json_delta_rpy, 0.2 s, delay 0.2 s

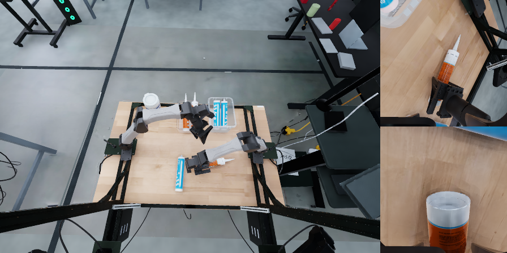R -111 -101 20, 0 0 -100, 98 21 0, 74. L 4 -42 199, -37 -48 -79, -62 -50 60, 74. Camera -291 23 1052, 41 0 -91, 2 -100 2

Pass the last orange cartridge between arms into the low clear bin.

{"right": {"position": {"x": -1.4, "y": -0.6, "z": 0.7}, "grip": 0.46}}
